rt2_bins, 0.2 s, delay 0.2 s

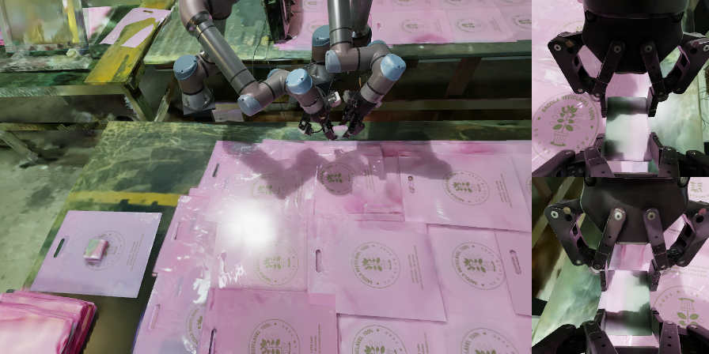R 506 199 118, 5 42 -91, 99 -11 0, 57. L 512 247 122, -5 -42 -91, -99 12 0, 57. Camera 1285 -136 1051, -57 3 -82, 21 97 -10

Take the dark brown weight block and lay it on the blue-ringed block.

0 127 110 127 128 128 127 206 129 141 138 128 128 128 1
